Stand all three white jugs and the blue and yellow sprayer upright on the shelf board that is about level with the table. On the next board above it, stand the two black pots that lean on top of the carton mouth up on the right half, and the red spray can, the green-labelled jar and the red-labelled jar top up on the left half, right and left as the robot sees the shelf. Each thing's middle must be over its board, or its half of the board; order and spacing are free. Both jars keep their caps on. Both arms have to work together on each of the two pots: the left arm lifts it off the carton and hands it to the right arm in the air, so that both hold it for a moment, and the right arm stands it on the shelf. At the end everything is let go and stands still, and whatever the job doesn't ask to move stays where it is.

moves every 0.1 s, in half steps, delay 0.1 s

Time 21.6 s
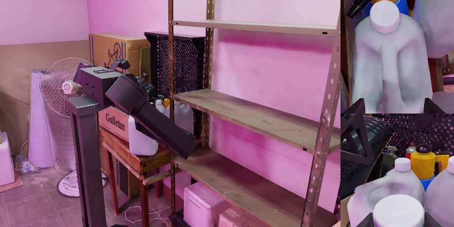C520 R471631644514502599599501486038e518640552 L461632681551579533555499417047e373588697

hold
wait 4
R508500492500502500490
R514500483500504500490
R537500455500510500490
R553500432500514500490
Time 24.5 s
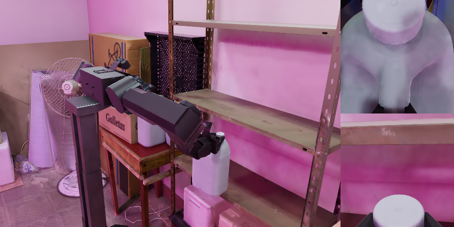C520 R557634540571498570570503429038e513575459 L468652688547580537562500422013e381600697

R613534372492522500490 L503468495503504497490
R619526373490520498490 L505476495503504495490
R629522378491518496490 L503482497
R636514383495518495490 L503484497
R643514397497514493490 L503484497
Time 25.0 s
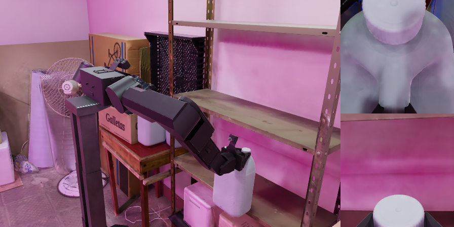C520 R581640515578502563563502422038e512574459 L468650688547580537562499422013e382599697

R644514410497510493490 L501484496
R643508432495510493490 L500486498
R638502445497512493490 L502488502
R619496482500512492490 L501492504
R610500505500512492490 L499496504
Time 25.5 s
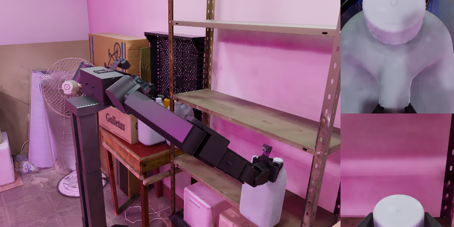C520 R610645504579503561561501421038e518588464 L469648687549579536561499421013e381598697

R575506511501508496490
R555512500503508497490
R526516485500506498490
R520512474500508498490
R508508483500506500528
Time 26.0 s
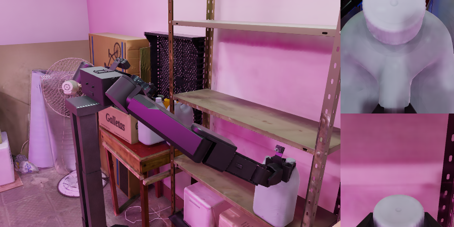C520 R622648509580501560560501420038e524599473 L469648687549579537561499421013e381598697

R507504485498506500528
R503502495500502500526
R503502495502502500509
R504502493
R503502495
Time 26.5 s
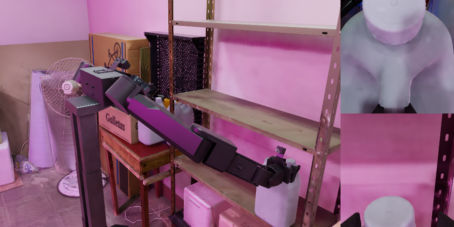C520 R623648507581501558558500419061e524600473 L469648687549579537561499421013e381598697

R501502494
R501504496
R501504496
R500506498
R500504498
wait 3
R486498489 L492496488498506502490
R472496479 L487494475497514503490
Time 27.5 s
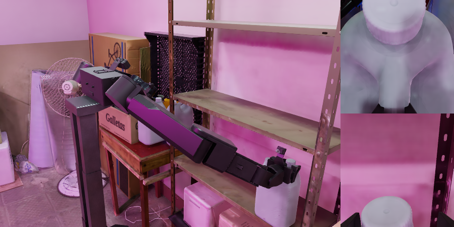C520 R623648507582500558558500418061e523599472 L469648687549579537561499420013e380597697

R435496461 L469484448494528507490
R410492446 L456478424491540510490
R391496475495492503500 L457484412492548508490
R386498513497488505500 L469494413495552505490
R381506573502482509500 L490512426498552500490
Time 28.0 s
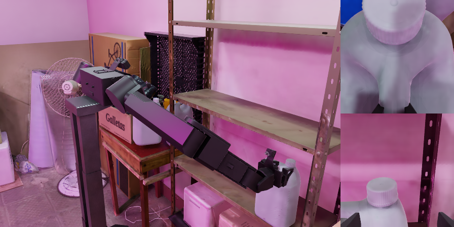C520 R609643496583497555555497417061e517588463 L462643672554582517532498405013e372591696

R377510605502480509500 L505522442501548494490
R376504621505478507500 L510528465503534495490
R376500619503478507500 L505534477500526500490
R376498613500480508500 L500534490500514502490
R376496613501482506500 L498530498499506504490
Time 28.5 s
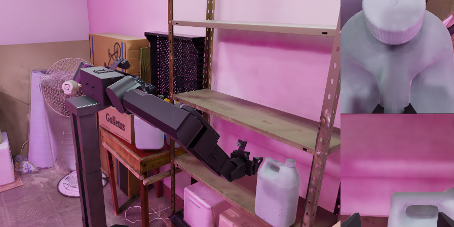C520 R585643517577498564564498423061e514579459 L465644658563577497494500400013e369589696

R374496613503480507500 L496524499499502506490
R374496613503480507500 L496522501497500505490
R374496611503480507500 L495520503
R371496616504480509500 L495520503497496505490
R373494616506478508500 L495520503497496505490
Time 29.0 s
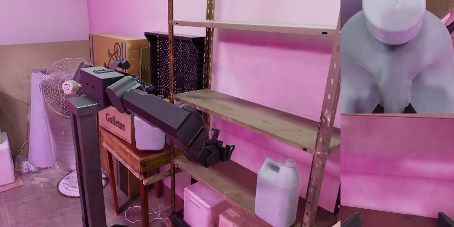C520 R561641541570500571571496430061e514581460 L465645658563577495491501400013e369590696

R375488615507478506500 L494520499497498505490
R380488612505476505500 L496514501
R378484613506472508500 L498508502
R384480611507472506500 L500504502
R389476610508470502500 L498504500
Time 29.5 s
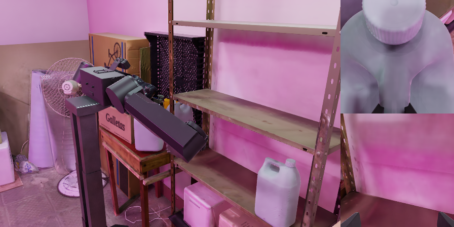C520 R535642566557503582582498443061e519597467 L464646658562578496493500400013e369590696

R391478610507468504500
R395478607505466503500
R395476607506466501500
R398476604506466501500
R396478605505466503500
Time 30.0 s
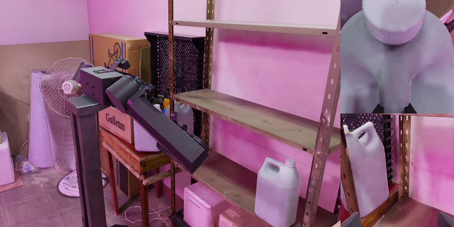C520 R510640593534503594594499466061e524617484 L464647658562579496493500400013e369590696

R398476604504466501500
R407480608504466499506
R419486613505470497506
R445496617503476497512
R454498619503478497511
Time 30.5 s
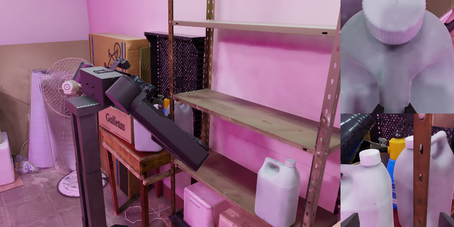C520 R487636620506501600600502494065e528631511 L464647658562579496493500400013e369590696

R477502599499486496512
R487502583499490496509
R494500552500494498508
R502500535500498498506
R503500515500498498505
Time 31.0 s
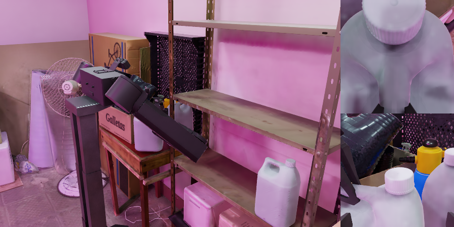C520 R480636640494500600600501506076e528633532 L464647658562579496493500400013e369590696

R505496507
R506496501
R504496501
R504496501
R504496501
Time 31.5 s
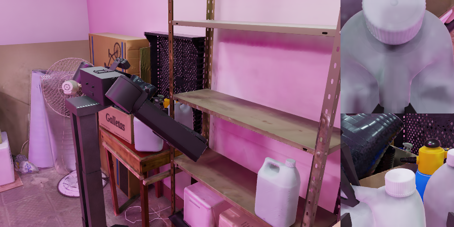C520 R480637641493500600600501507076e528633533 L464647658562579496493500400013e369590696

hold
hold
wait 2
R498502516
R498502534
R494502560500500500496
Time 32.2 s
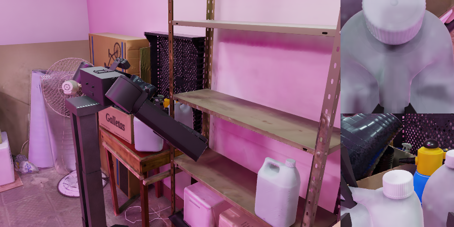C520 R481637642494500600600500506076e528633535 L464647658562579496493500400013e369590696

R493500574
R494502570
R501502560
R501504541
R501500531
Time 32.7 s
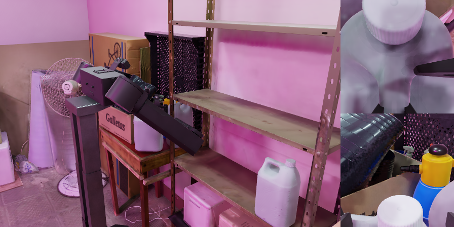C520 R479637657493500600600500507075e526633547 L464647658562579496493500400013e369590696

R498500516500500500460
R498500508500500500460
R498498502500500500460
R498498502500500500460
R500498502500500500463
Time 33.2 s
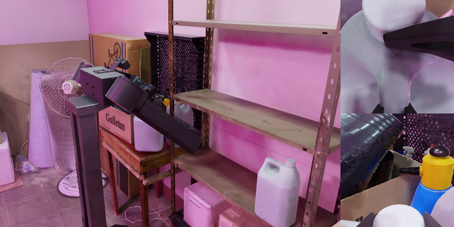C520 R479637660493501600600500507038e525633550 L464647658562579496493500400013e369590696

R498498502500500500463
R500498502500500500463
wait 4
L500500502500500500528
L500500500500500500528
L500500502500500500524
L500500500500500500505
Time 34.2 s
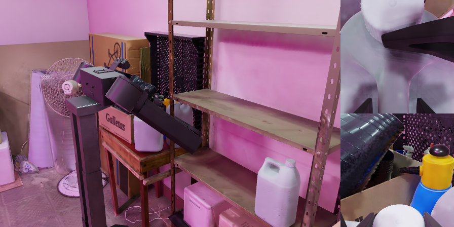C520 R479637660493501600600500507038e525633550 L464647658562579496493500400037e369590696

hold
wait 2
L498480502
L495462505
L492424508
L494386517504500493500
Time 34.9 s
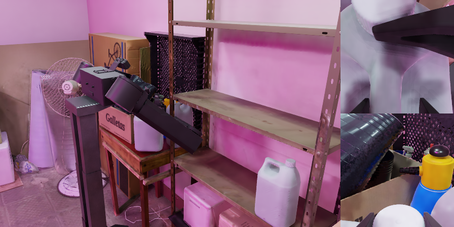C520 R479637660493501600600500507038e525633550 L463646657558581493493497400039e368589696

R502500482500502500490 L502394525506496481500
R504500464502504500490 L511420525508494473500
R504500419502506502490 L517456526505490462500
R504502384502508502490 L525466532503486449500
R510514357499510506490 L520490537501482451500
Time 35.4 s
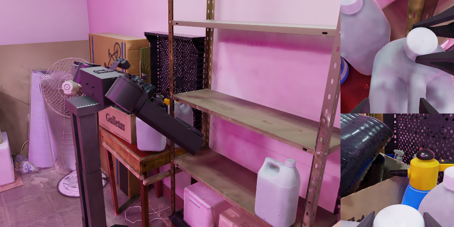C520 R484635652500498600600499500038e527632543 L466627662577564498497500400039e361583693

R517516354499514506490 L524500538501480449500
R539512359499522504490 L535514535505478450509
R547514365497526503490 L549532530507478452509
R554516371497528503490 L566544509508482455518
R560516372497530503490 L569550505512480456514
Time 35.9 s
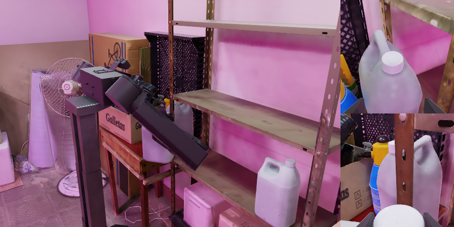C520 R496638620520499598598500480038e527632512 L476624671597517517517504402050e365592694

R569516378500528502490 L556548507510482465515
R572518381502526502490 L546546506508484475508
R582526383499526504490 L528526511508488483507
R584526386500524502490 L518522510504494493500
R589526389500524500490 L508508510
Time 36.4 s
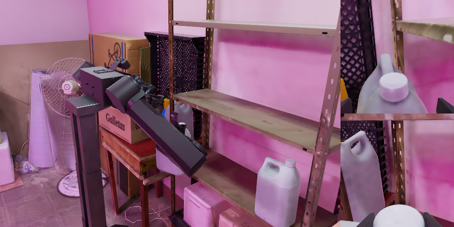C520 R517640592543496590590503457038e523621484 L488631671595489530530504405069e382613693

R599536391500526500490 L502506509
R601542392498524500490 L501502504
R603542392498524500490
R606540387498524500490
R604540386498524500490
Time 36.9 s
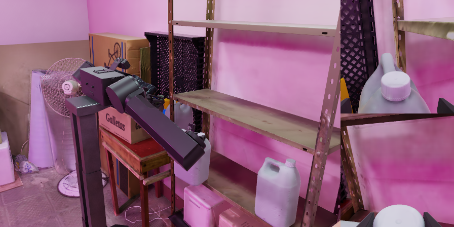C520 R540644567560491580580508441038e518605468 L488632672595489530531505405069e382614693

R609540394494524499490
R613538403494522499490
R613528429492518498490
R611522447488514497490
R611506474488508497490
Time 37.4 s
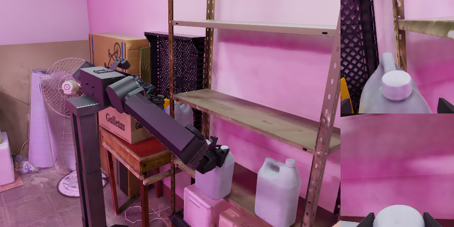C520 R565652548571492570570509429038e517597465 L488632672595489531531505405069e383614693

R615496491488506497490
R609496507488504497490
R604498512488504499490
R580506508490504498490
R561510502493504496490
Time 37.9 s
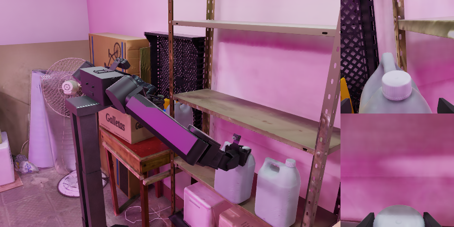C520 R590651549573500568568503427038e520599468 L488632672595489531531505405069e383614693

R530522497494500499490
R513520497
R503516495496500499528
R498512498496500499528
R496510499496500499526
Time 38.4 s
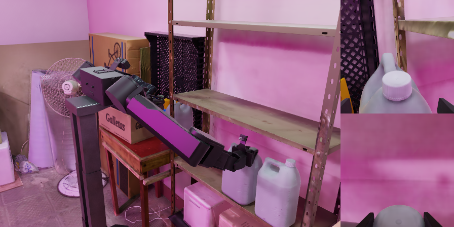C520 R596653549574500567567502426047e522602471 L488632673595489531531505405069e383614693

R496510501498498502509
R493510503
R496510501
R498510500
R498508500
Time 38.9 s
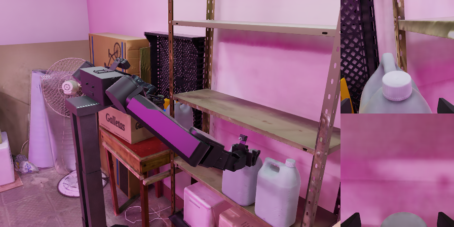C520 R596653549574500567567501426061e522602471 L488632673595489531531505405069e383614693

R498508500
R498504498
R500504498
hold
hold
hold
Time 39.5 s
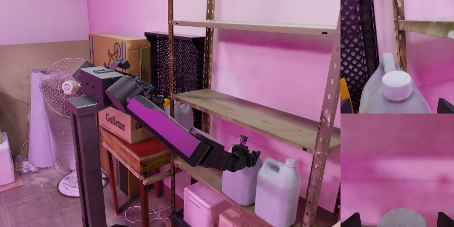C520 R596654548574500567567501426061e522602471 L488632673595489531531505405069e383615693

hold
R486500491 L516510504
R474498478 L529520507
R445494453 L552520516500502500500
R420496428 L566514525
R416498427 L564496535
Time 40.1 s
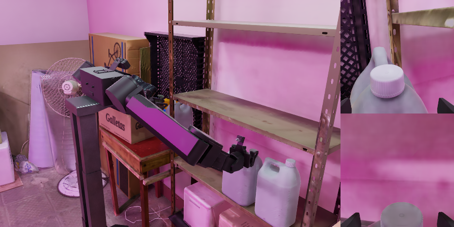C520 R590652543574498567567500426061e520599468 L494637672595489528529505404069e387617692

R425496444 L558480532
R446496469 L542480524
R460502478 L534482520
R480500489 L519484515500498498460
R487502493 L510484510500498498460
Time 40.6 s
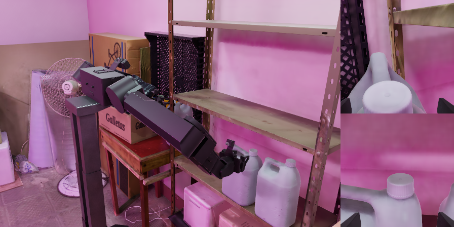C520 R578651533573499568568500427061e516589462 L504637676595489529529505405063e394619692

R493500496 L506486508500500498460
R493500496 L507486506500500498463
R493500496 L505486507500500498463
R493500496 L505486507500500498463
R495500497 L493476505
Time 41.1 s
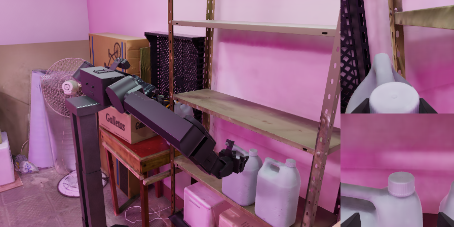C520 R578651532573500568568500427061e516588462 L505637677595489529530505405038e395618692

L483466502
L479462493
L475460494
L485468494
L491476496
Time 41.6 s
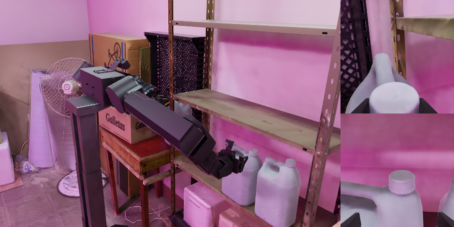C520 R577651532573500568568500427061e516588461 L502633677595490529530505405038e393616693

L497482497
L497482497
L497482497
L497482497
L496486499
L498492502
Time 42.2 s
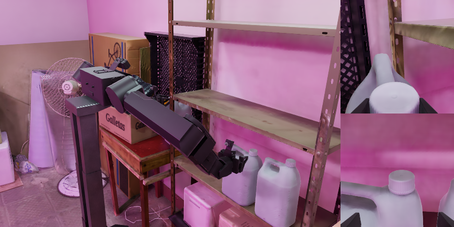C520 R577651532573500568568500427061e516588461 L502631676595489528529504404038e392615693

hold
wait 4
L487500495500502502490
L475500492497504503490
L439500482494508509490
L408504471491512514490
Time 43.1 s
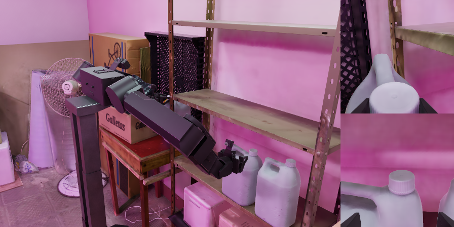C520 R577651532573500568568501427061e516588461 L499629676596489527528504404038e388612694

L377506455488516518490
L365516446485520521490
L366512432485524519490
L371512429488524518490
L403520402492532508490
